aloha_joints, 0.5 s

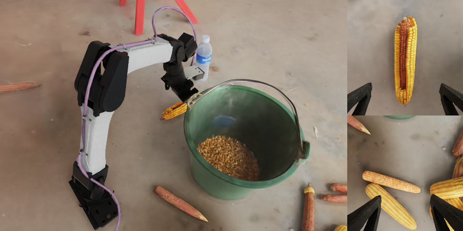R joints 46 67 48 -42 -1 -10, 199 -132 150, 34 36 -87, 81 -58 8, 64. L joints 14 116 96 -55 4 19, 435 438 112, 26 -1 -97, -8 -100 -1, 90. Camera 35 6 725, 40 48 -79, 77 -63 1
[0.249, 2.023, 1.667, -0.964, 0.069, 0.326, 1.00, 0.795, 1.167, 0.842, -0.725, -0.012, -0.173, 0.71]

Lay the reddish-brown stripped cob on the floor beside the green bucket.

[0.239, 2.125, 1.732, -0.951, 0.047, 0.341, 1.00, 0.954, 1.364, 0.873, -0.517, -0.015, -0.242, 0.70]
